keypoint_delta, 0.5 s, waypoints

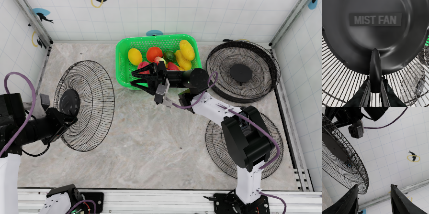R -77 555 352, -96 -23 -14, 18 -94 29, 35. L -277 620 239, 42 75 52, 68 -63 37, 12. Camera 857, 0 91 42, 100 0 0

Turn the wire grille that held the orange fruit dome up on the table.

R587517461518558632520583655 L535596485361569439371531440
